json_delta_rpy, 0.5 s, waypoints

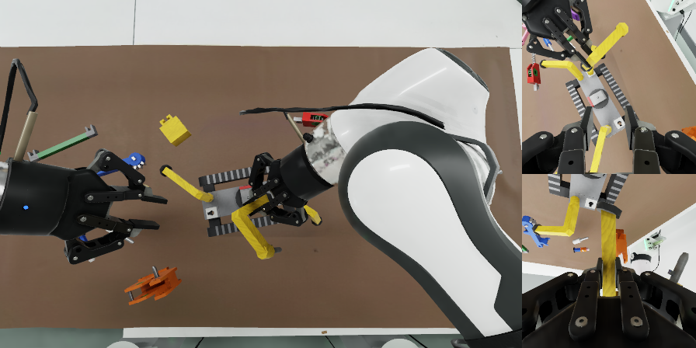R 460 12 265, -38 61 -70, -86 -51 2, 17. L 453 152 366, -13 -62 -77, -95 31 -10, 34. Camera 462 0 748, 11 0 -99, 0 -100 0

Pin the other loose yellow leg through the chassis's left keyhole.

{"right": {"position": {"x": 1.5, "y": 2.2, "z": 0.4}, "rotation": {"roll": 0.2, "pitch": 0.0, "yaw": 0.3}, "grip": 0.00}, "left": {"position": {"x": 9.6, "y": -34.8, "z": 1.4}, "rotation": {"roll": -3.7, "pitch": -13.2, "yaw": -22.5}}}
